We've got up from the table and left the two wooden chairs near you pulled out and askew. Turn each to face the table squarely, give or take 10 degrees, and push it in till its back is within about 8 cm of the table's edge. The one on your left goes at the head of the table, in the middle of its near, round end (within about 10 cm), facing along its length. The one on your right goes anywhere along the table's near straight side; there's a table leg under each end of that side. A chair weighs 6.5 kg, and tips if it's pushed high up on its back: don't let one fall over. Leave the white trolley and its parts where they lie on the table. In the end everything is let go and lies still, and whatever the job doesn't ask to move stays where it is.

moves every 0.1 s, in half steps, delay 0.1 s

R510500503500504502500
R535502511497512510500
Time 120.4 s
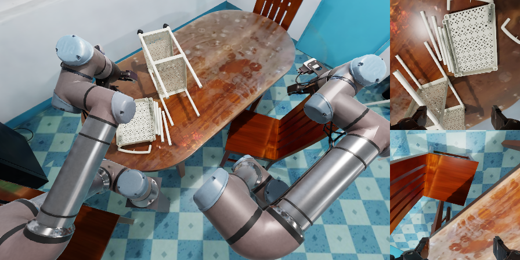C563 R611653371504588548400500507088 L429650386505587549400502505087

R576506525492526521500
R627512538487542533500
R678522547482560546500
R728540549478574558500
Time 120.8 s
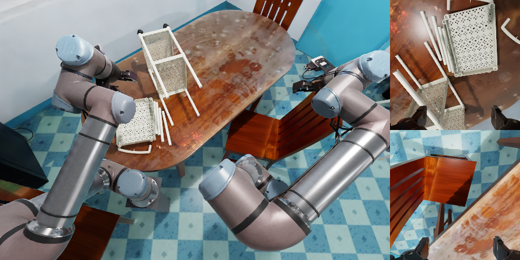C563 R622654374501590544402491520088 L429650386505587549400502505087

R773562544476588566500
R722554531481570552500
R743574519479576556500
R761596502476580560500
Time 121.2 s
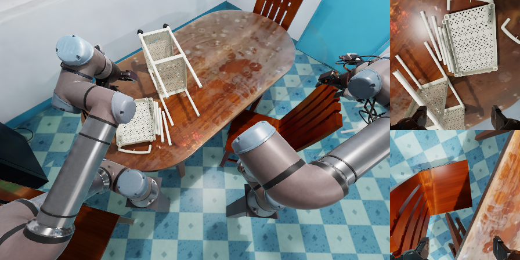C563 R651660380491593537419472551088 L429650386505587549400502505087

R709582497481564548500
R729604481479570554500
R734622466479574556500
R686600467484558545500
